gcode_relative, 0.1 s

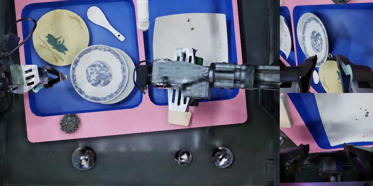R 17 -160 116, -7 -51 -86, 99 -13 -1, 63. L 32 213 95, 11 -64 -76, -14 75 -65, 35. Camera -2 0 859, -1 -1 -100, 0 -100 1

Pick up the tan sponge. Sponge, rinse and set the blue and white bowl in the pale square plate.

T1 G91 G1 X-6.0 Y3.2 Z-2.3
T2 G91 G1 X3.2 Y-1.8 Z-1.8 A0.0 B-0.1 C-1.6 S36.5
